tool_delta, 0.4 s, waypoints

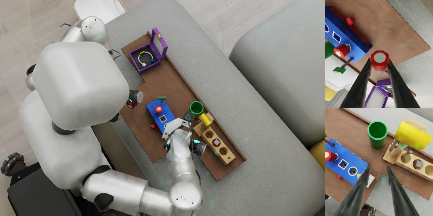R 82 980 241, 30 77 56, 91 -5 -42, 28. L -113 1025 343, 35 93 -4, -89 35 29, 26. Camera 1145, 0 95 30, 100 0 0

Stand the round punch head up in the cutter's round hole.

R475591519481517524500 L506459487527521454474
